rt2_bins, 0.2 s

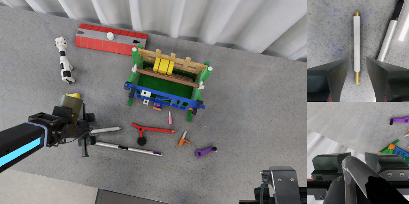R 289 -314 257, 64 -12 -76, -24 91 -35, 30. L 327 188 35, 7 -25 -97, -96 -29 1, 28. Camera 311 -16 768, 21 3 -98, 18 -98 1

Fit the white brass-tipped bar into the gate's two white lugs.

0 128 128 128 128 128 128 164 128 127 121 128 128 128 173
